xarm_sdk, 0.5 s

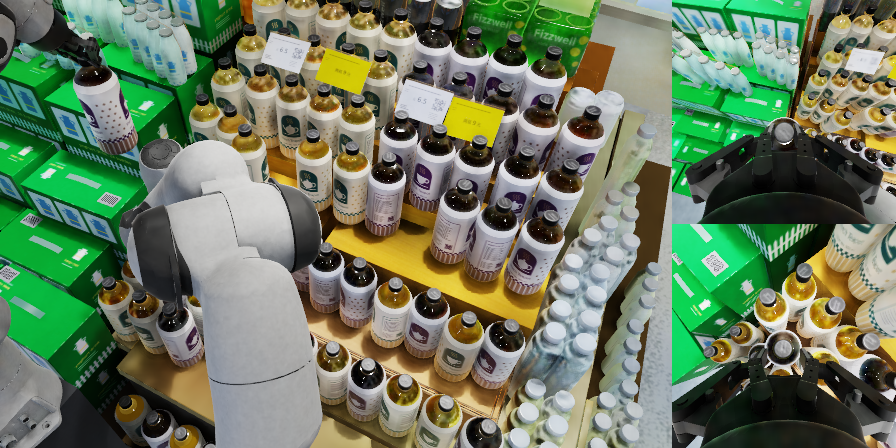R 466 276 57, 21 27 -94, 78 -63 0, 52. L 497 434 425, 56 14 -82, 25 -97 0, 28. Camera -91 -405 996, 58 30 -76, 46 -89 1
right.set_servo_cartesian([465.9, 276.0, 56.6, -179.9, -19.8, 51.2])
right.set_gripper_position(518)
left.set_servo_cartesian([497.1, 434.5, 425.0, -179.8, -35.0, 14.2])
left.set_gripper_position(281)

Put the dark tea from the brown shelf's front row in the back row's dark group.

right.set_servo_cartesian([473.2, 285.4, 36.5, -179.9, -20.0, 51.2])
right.set_gripper_position(117)
left.set_gripper_position(0)
